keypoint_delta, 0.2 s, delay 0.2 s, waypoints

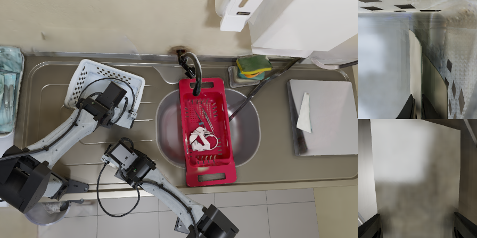R -16 941 14, -19 98 8, 45 1 89, 64. L -90 935 208, 6 97 25, -27 26 -93, 7. Camera 979, 18 97 19, 98 -18 0

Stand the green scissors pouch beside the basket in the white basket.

R520465497447478530468495502 L497465490502498510500499501
